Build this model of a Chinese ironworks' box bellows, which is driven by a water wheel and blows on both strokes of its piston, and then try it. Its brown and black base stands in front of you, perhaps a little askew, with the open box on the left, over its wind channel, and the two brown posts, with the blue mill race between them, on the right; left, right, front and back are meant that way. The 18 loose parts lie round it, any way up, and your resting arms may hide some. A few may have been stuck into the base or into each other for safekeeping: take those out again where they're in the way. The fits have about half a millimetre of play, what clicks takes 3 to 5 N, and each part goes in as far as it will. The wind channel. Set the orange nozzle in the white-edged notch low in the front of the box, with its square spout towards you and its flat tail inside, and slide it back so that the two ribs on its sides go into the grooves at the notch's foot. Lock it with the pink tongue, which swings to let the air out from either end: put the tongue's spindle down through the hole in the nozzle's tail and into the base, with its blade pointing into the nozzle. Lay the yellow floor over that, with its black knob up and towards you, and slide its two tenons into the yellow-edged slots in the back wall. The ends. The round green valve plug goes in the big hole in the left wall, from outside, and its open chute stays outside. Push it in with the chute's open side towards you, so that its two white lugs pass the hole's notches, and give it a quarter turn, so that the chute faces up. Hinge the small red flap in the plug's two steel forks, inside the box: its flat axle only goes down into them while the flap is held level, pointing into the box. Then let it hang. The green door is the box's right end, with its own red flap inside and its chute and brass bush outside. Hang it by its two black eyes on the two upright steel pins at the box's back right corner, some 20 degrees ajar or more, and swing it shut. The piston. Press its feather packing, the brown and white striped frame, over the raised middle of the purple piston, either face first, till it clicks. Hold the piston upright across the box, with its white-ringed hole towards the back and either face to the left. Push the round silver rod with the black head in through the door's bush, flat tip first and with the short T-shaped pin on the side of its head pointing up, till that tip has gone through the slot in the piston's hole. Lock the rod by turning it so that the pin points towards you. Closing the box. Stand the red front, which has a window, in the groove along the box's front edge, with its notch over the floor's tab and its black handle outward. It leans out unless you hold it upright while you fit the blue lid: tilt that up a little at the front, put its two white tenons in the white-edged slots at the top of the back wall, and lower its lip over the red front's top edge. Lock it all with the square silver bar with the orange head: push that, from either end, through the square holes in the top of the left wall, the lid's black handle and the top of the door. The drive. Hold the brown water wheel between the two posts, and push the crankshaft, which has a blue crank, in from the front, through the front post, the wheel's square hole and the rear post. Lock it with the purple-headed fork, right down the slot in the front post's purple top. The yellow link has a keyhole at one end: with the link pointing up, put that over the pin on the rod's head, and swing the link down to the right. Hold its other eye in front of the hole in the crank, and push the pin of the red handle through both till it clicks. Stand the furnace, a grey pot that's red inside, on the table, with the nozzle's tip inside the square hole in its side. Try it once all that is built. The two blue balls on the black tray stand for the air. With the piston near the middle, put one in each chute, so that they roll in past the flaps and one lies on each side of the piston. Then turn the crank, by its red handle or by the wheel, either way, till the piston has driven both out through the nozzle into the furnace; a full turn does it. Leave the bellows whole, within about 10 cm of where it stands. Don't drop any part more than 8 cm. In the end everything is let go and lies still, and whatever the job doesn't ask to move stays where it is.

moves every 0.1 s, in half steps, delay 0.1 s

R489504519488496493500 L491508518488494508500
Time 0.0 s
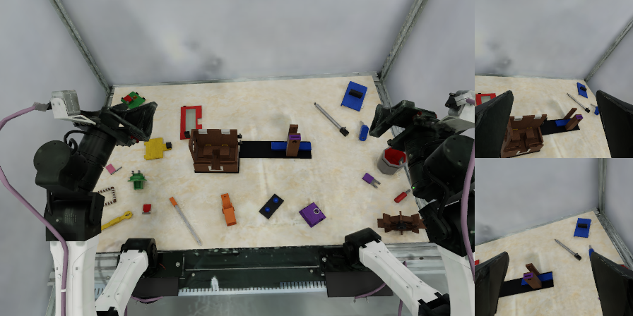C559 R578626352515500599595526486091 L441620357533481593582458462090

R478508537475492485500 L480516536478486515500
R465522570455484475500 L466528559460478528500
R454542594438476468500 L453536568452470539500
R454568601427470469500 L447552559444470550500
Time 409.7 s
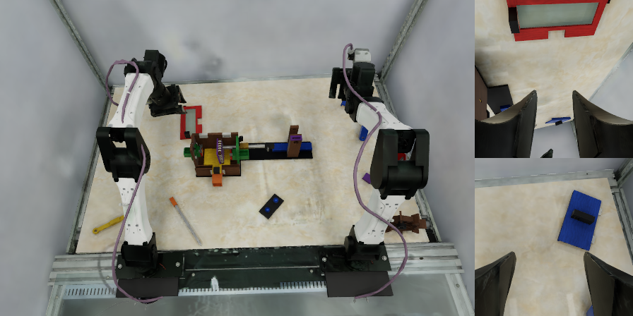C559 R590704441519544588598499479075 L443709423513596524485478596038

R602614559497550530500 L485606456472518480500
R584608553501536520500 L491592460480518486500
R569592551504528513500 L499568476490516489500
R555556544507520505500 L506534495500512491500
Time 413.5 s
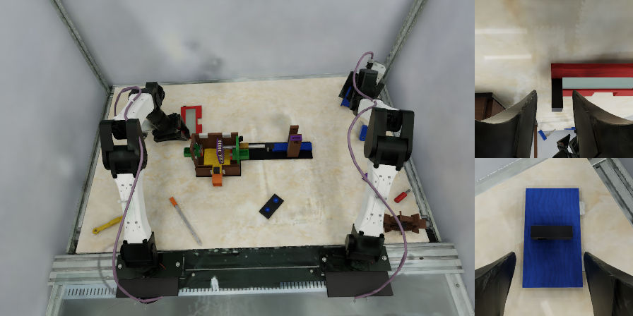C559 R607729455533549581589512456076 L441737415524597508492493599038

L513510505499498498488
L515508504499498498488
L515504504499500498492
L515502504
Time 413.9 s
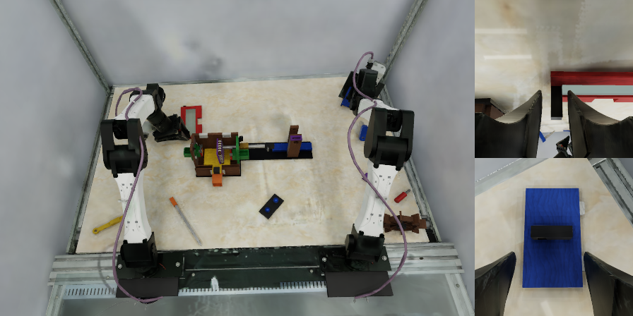C559 R607729455533549581589512456076 L441739415524597508492494599026

L515500504
L515496504
L516494506
L516494506
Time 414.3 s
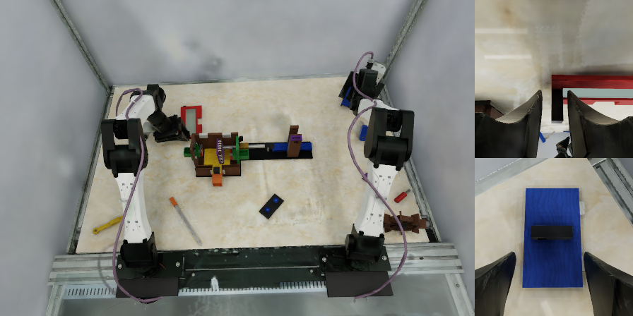C559 R607729455533549581589512456076 L441739415524597507492494600026

L513494505
L510494506
L503494505
L499496507
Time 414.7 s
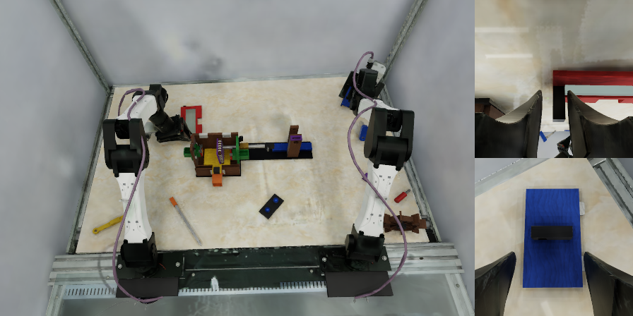C559 R607729455533549581589512456076 L443739415525597507492495600026

L497496508
L498496505
L498496505
L498496501
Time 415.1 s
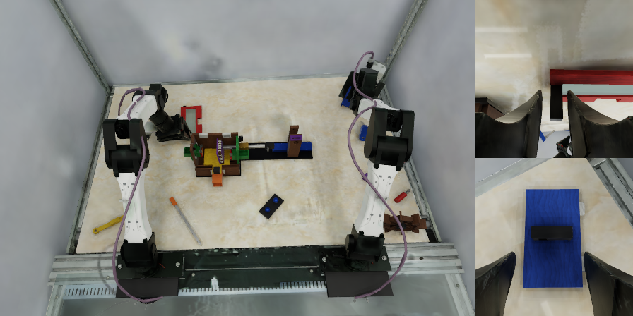C559 R607729455533549581589512456076 L443739416525597508492494600026

L498498501
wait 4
L501496502502500499495
L504494503502500499495
L503494501
L503494501
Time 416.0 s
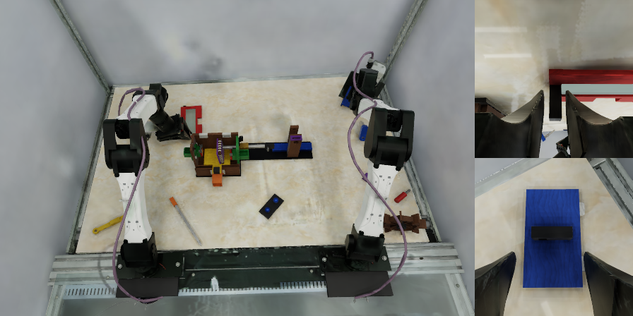C559 R607729455533549581589512456076 L443739416525596508492494600022

L503494501500500500493
L503494501500498500493
L503494501500500500495
L501496497
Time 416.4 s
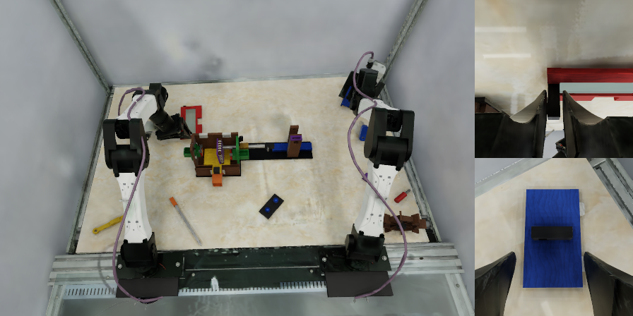C559 R607729455533549581589512456076 L443738416525596508492493599015

L501496497
L501496497
L501498497500500500494
L501498497500500500494
hold
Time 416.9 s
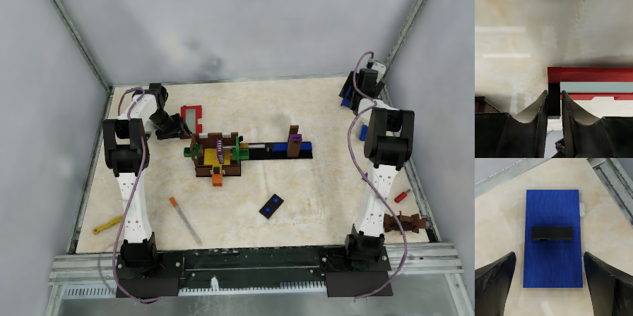C559 R607729455533549581589512456076 L443738416525596508492493599012

hold
hold
hold
L501498497500500500489
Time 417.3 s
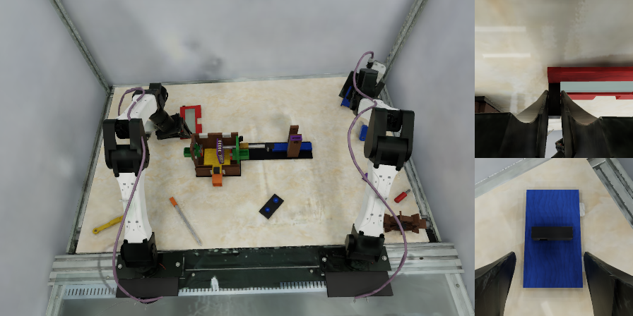C559 R607729455533549581589512456076 L443738416525596508492493599012

L501498497500500500489
L501498497500500500489
hold
hold
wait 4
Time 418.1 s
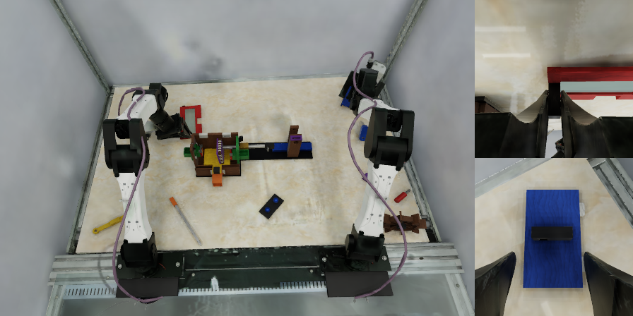C559 R607729455533549581589512456076 L443738416525596509492493599012

R504508509
R511516517
R509516518
R511520526
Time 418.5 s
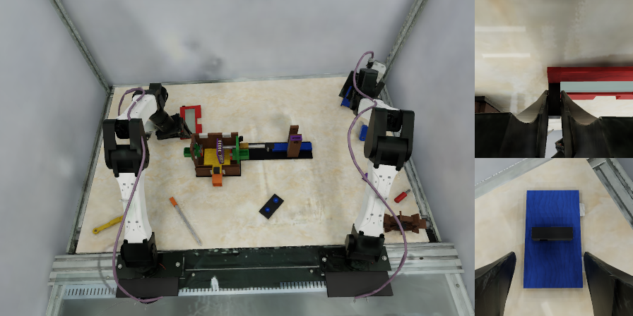C559 R607727456533548582589513457076 L443738416525596509491493599012

R512536525
R514550524
R512558514491498500500
R512560512491500500500
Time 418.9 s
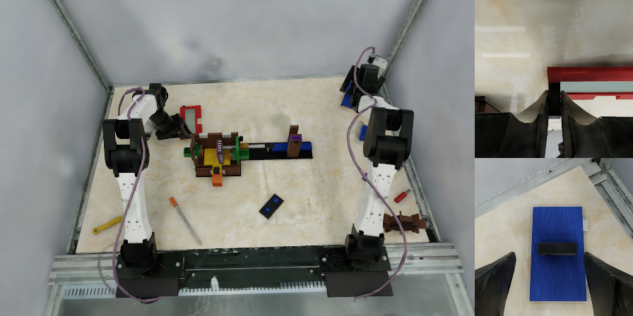C559 R608726460533545583589514457076 L444738416525596509492493599012

R512554512491500500500
R514548515491500500500
R513548514491500500500
R512552507489500501488
